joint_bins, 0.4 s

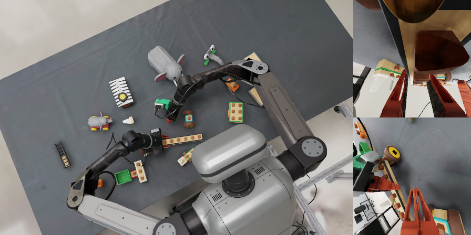R joints 22 164 -86 2 -58 34, 376 53 75, -23 53 -82, 55 -63 -56, 0. L joints -15 136 -59 7 56 -140, 298 106 57, -19 -52 -83, 93 -36 1, 31. Camera 151 139 1281, 18 -10 -98, -49 -87 0

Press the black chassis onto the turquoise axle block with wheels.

128 128 128 128 128 128 0 127 127 127 126 128 130 47
